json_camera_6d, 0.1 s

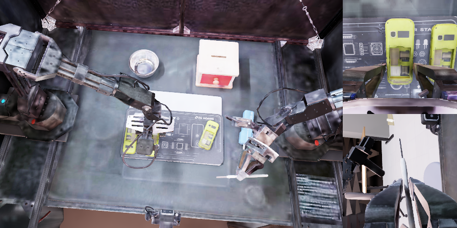R 192 173 672, -64 77 4, 2 -4 100, 7. L -67 71 855, -1 49 87, -100 -8 4, 46. Camera 865, 2 -37 -93
{"right": {"position": [0.192, 0.173, 0.672], "rotation": [-0.770, -0.638, -0.016, 0.016, -0.045, 0.999], "gripper": 0.007}, "left": {"position": [-0.067, 0.071, 0.855], "rotation": [-0.089, 0.866, -0.493, -0.996, -0.082, 0.036], "gripper": 0.046}}

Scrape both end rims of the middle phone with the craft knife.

{"right": {"position": [0.190, 0.173, 0.667], "rotation": [-0.769, -0.639, -0.017, 0.006, -0.033, 0.999], "gripper": 0.000}, "left": {"position": [-0.071, 0.073, 0.873], "rotation": [-0.065, 0.867, -0.494, -0.997, -0.072, 0.004], "gripper": 0.001}}
